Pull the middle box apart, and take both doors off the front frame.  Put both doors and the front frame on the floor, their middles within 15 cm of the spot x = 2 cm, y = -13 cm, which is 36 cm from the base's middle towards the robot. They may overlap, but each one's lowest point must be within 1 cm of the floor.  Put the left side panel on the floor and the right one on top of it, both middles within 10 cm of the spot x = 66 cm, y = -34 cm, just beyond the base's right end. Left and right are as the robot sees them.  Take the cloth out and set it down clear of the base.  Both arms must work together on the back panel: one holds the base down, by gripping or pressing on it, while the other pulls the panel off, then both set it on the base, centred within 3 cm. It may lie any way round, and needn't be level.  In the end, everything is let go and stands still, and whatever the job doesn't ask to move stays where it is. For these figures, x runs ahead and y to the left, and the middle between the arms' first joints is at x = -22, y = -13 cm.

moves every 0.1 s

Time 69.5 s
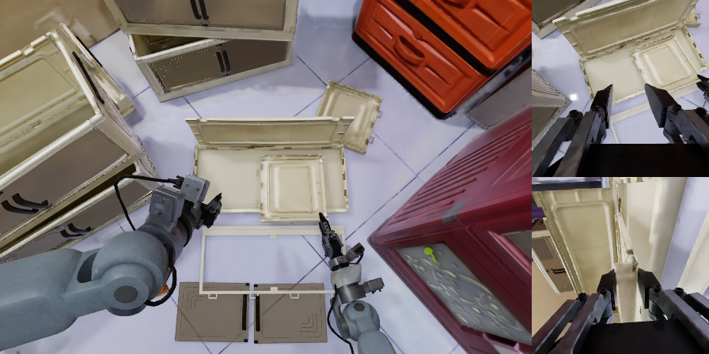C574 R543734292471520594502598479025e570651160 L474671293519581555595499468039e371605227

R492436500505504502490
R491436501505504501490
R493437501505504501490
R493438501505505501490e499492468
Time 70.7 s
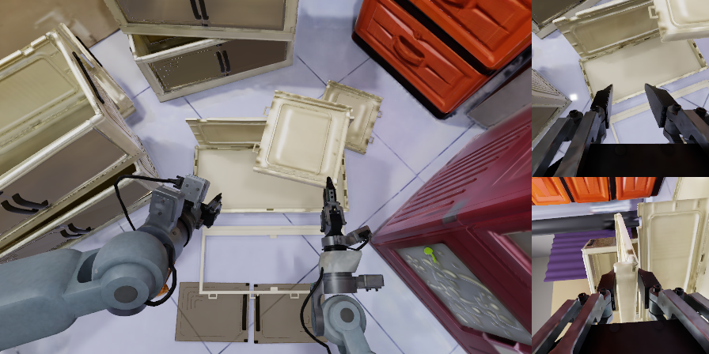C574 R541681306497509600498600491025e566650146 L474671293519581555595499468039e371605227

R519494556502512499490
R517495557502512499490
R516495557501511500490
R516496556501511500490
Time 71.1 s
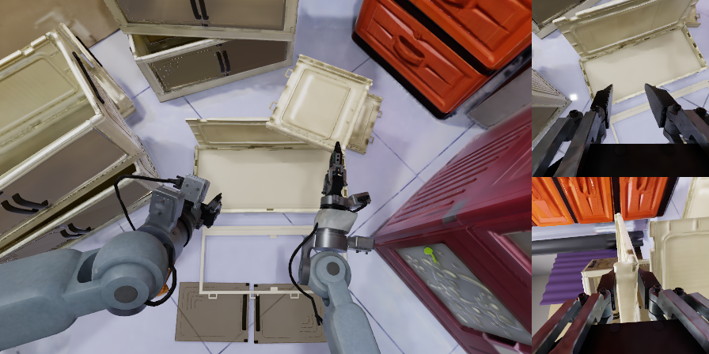C574 R548679327513508599497600492025e556656165 L474671293519581555595499468039e371605227

R518495556501512500490
R522496552501510500490e491496557
R527497547500509500490e500491554
R537500538499506499490
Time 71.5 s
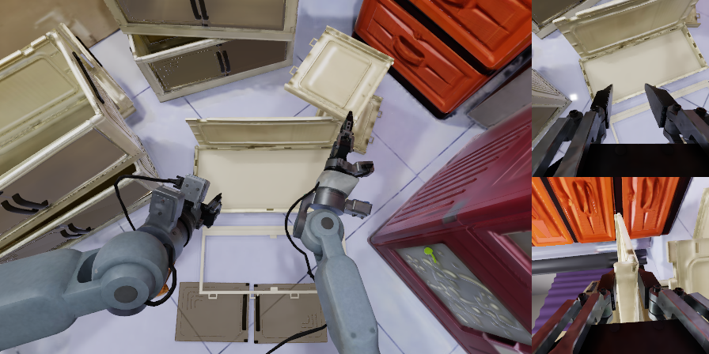C574 R557679346527508596495600493025e552654186 L474671293519581555595499468039e371605227

R541502532
R549506524499502501490
R554508520498502501490
R541520515496501502490e518489519
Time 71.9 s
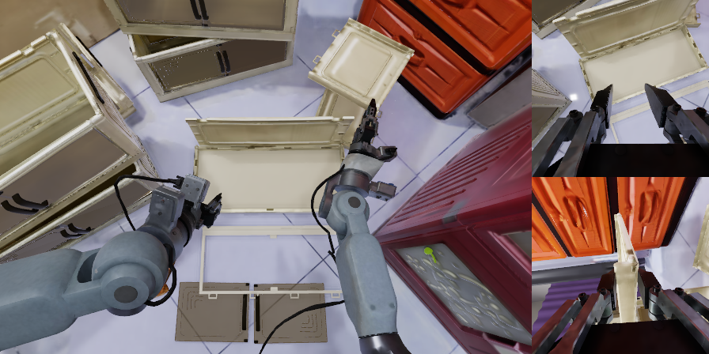C574 R574683355528512595493599490025e556651195 L474671293519581555595499468039e371605227

R531531510494501504490e514490519
R515545505491500505490
R509552502490500505490
R506555501490500506490
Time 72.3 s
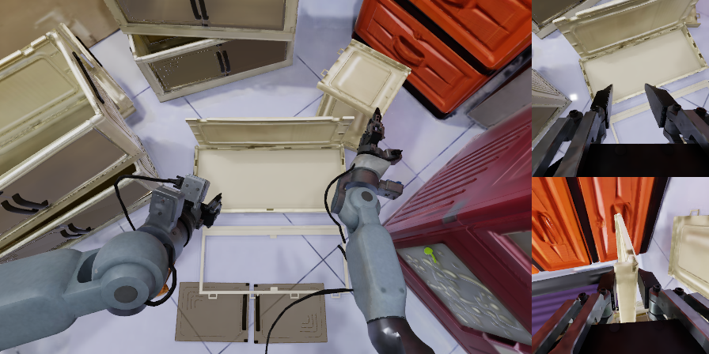C574 R580702356527525593486597478025e558647203 L474671293519581555595499468039e371605227

R507555501490500507490
R508552501489501507490
R508549500489501506490
R503541498489501507490
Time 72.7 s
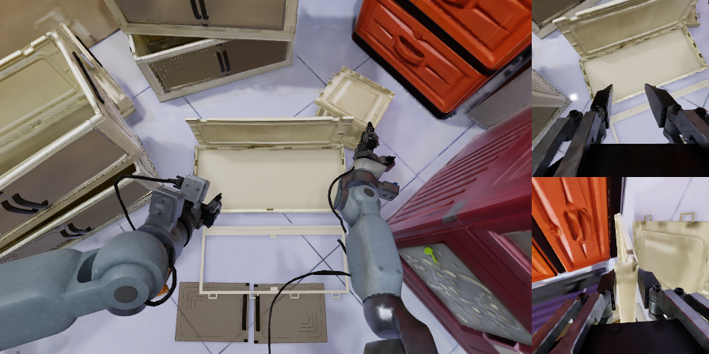C574 R581723356523542588477590463025e555643213 L474671293519581555595499468039e371605227

R501534496488501508490
R500526497490501507490
R499524496490501506490
R499521494492500505490
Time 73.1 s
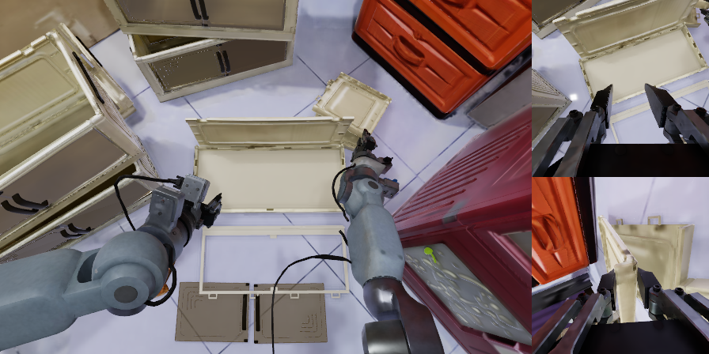C574 R581733355519555581470582451025e553638220 L474671293519581555595499468039e371605227

R500514496495500503490
R501508497
R500504498
R500502498
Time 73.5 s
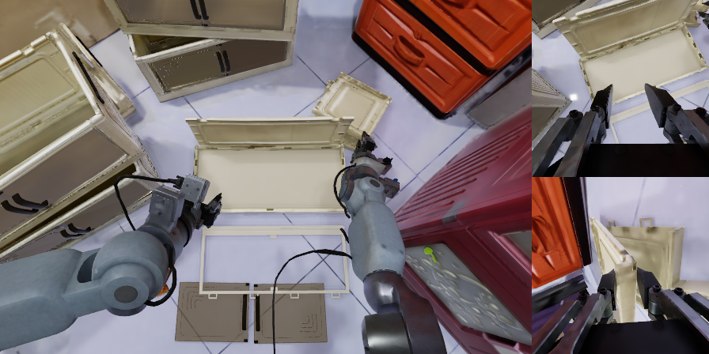C574 R581736354518558580469580449024e553636223 L474671293519581555595499468039e371605227

R500502498
R500502498
R501502498
R501502498
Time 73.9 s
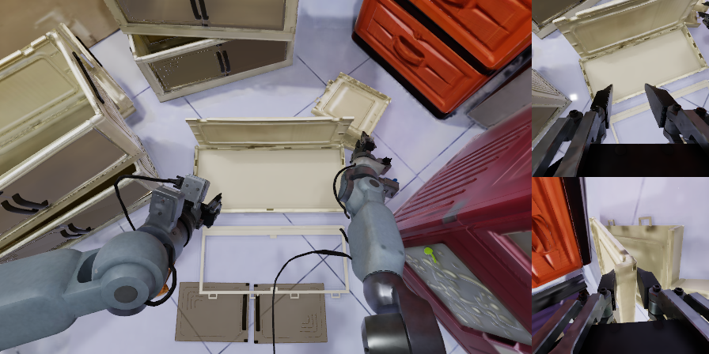C574 R580736354518558580469580449024e553636223 L474671293519581555595499468039e371605227

R501502498
R501502499
R502502499
R502502498
hold
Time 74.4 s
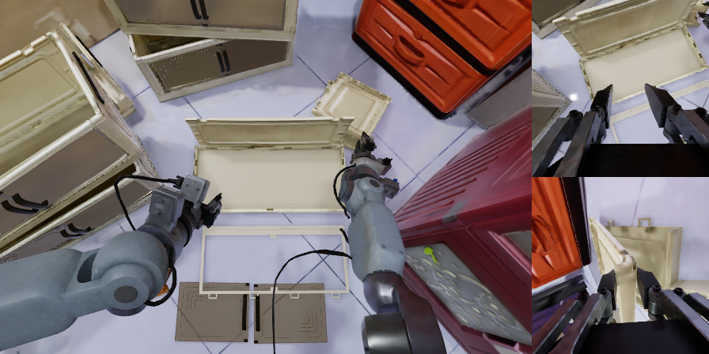C574 R580736354518558579469580449024e553636223 L474671293519581555595499468039e371605227

hold
hold
hold
R501502499500501501507
R501502498
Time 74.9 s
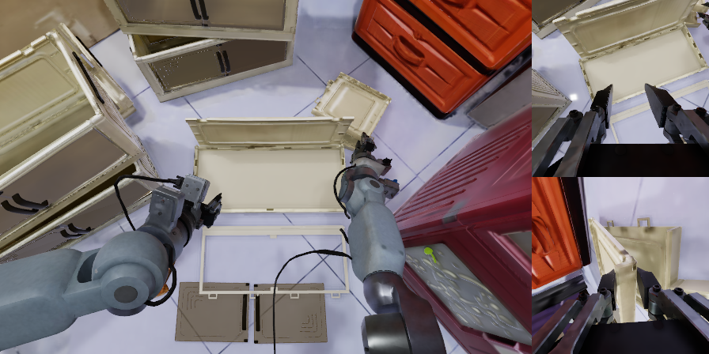C574 R581736354518558579468580449024e553636223 L474671293519581555595499468039e371605227

R500503498500500500518
R498502499500500500517
R499501500500500500529 L508502515501510502500e501487510
R497499502501500500520 L515504531503520503500e503480516
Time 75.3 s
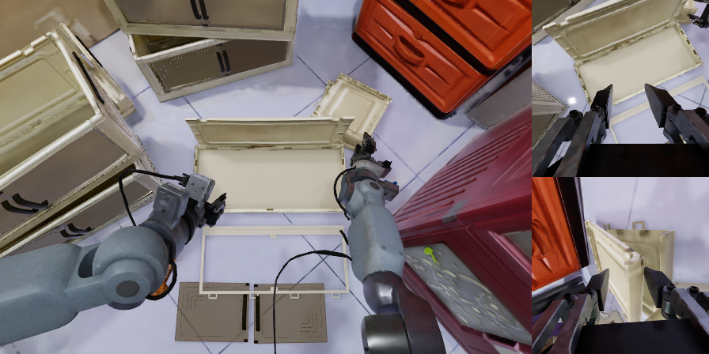C574 R581738352519558579468580449048e553636222 L478672296525581553590500457039e372603229

R497499502501500500518 L512505544504522505500
R497499502500500500509 L511507542503522505500
R496490492 L513506542503522504500
R493482481 L511507543503522505500e516472528
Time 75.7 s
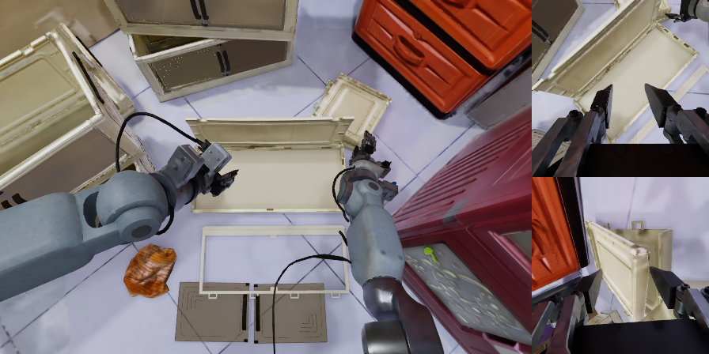C574 R580736350519559578467579448061e554640217 L486674310539580546570507429039e376596237

R479477471500499500492e522536432 L512507543503522505500e522467532
R465475471499498501492e516525444 L510505545504522505500
R449478478499493500482 L510509546504522505500
R446484479498491499486 L510513546504522505500
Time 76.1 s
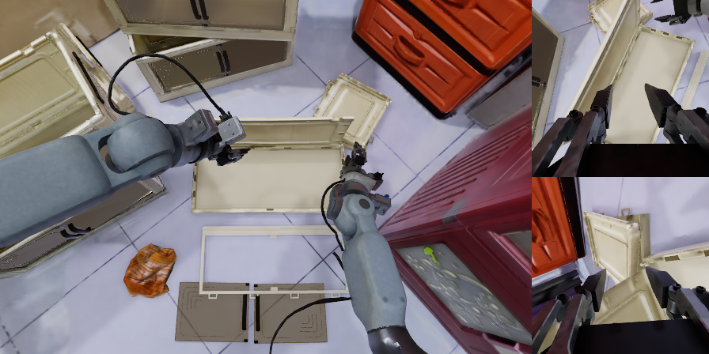C574 R568730339516562577469577444048e560650197 L493677324549580534541513410039e387587249

R444499483497484497480 L510521547503521505500
R440508490497477496487 L509527549503520505500
R443514491496475495481 L507529546503517505500
R444515491496475495487 L504527544503515504500
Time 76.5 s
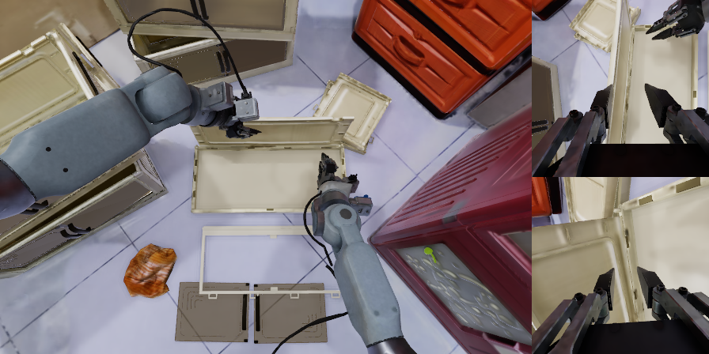C574 R544733334496566575492575434027e562650194 L501686339554581521510518402039e408587259

R444514493497475495481 L500521531502510503500
R445515493497475494487 L494515523502504503500
R446517493496476495486 L494508512
R444517495496477495492 L497504505
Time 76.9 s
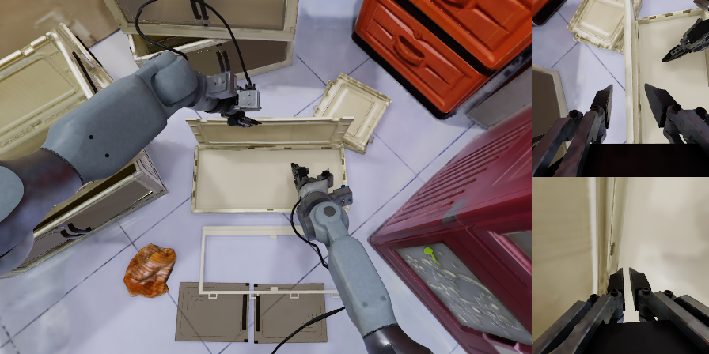C574 R521740331475570566521571433006e561648200 L501690346553582519503520402039e421591261

R454526503498485497491 L499502501
R463536509499493498500
R483537503499498498500 L501502499
R498530498 L500502499
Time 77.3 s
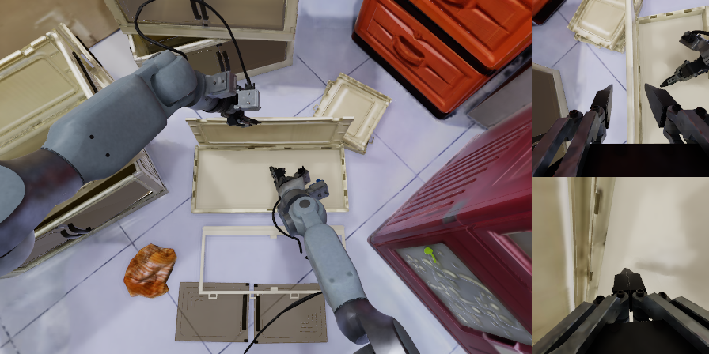C574 R507751333469571563529570435000e549645211 L500690347553582519503521402039e422591261

R509523493 L500502499
R507518491
R506517488
R507518486497500498500
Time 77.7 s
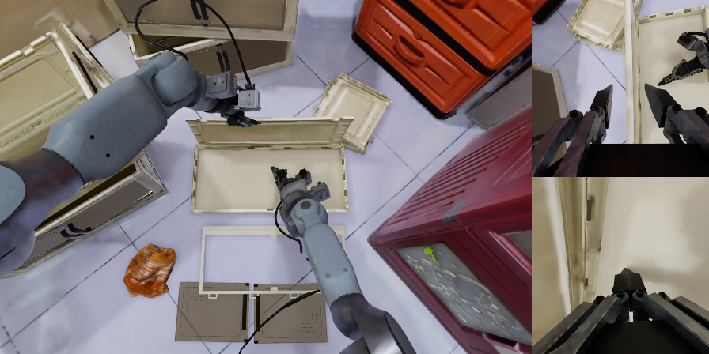C574 R508753334469569565528572437000e546644213 L500691346553583519503520402039e422591261

R507517485496500498500
R506517485496499498500e503500500
R507517485496499498500
R507517485496499497500
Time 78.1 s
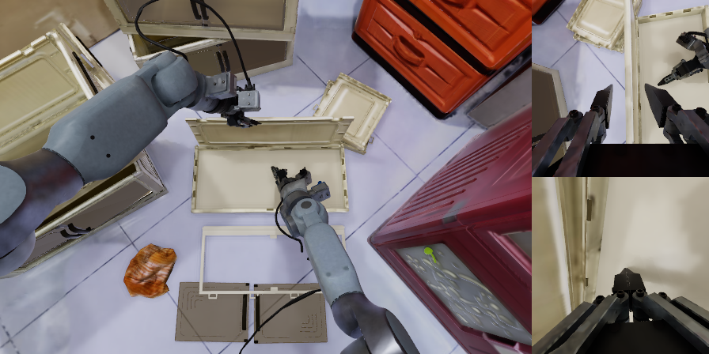C574 R508753334468569565528572437000e547643214 L500691346553583519503520402039e422592261

R507517484496500498500
R507517484496500498500
R507517484496500498500
R507517484496500498500
R508520482496500497500 L505509502499500500500
R509523480496500497500 L510519504498500500500
R509523480496500498500 L513525505
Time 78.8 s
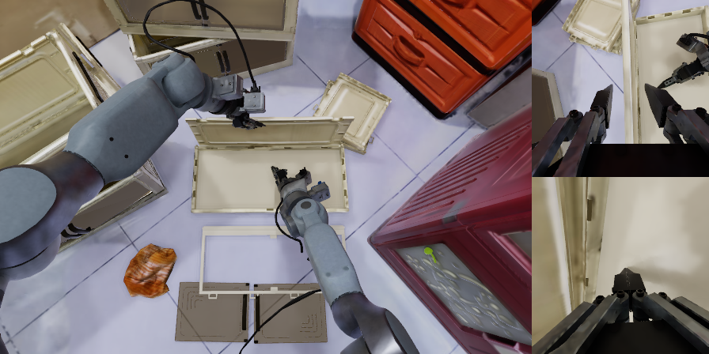C574 R508753334468568566527573437000e547643214 L504695347554583516501519402039e429595260

R509522480496500498500 L509524508
R509522480495500497500 L502514507
R509522480495500497500 L497505505500498500461
R509522480495500497500 L495499504500499500461
